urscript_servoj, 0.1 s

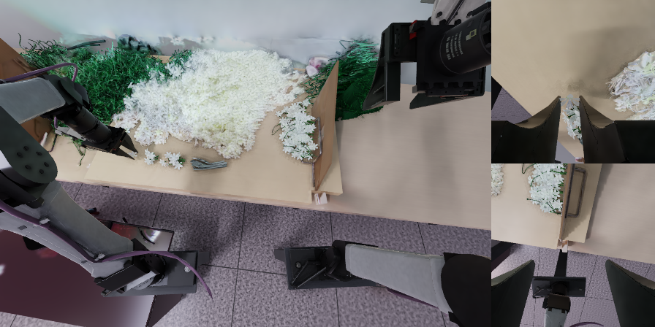R joints -10 86 111 -87 -6 -11, 279 -271 319, 48 1 -88, 3 -100 0, 87. L joints 25 119 86 -58 1 -47, 334 359 31, -1 -2 -100, 96 -29 -1, 22. Camera 52 2 564, 41 -3 -91, -3 -100 2
servoj([-0.1827, 1.4989, 1.9318, -1.5154, -0.0972, -0.1841]) # right
rq_move(0) # right
servoj([0.4448, 2.0824, 1.4965, -1.0097, 0.0160, -0.8250]) # left
rq_move(191) # left

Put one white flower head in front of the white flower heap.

servoj([0.4282, 2.0909, 1.4567, -0.9724, 0.0022, -0.8399]) # left
rq_move(211) # left
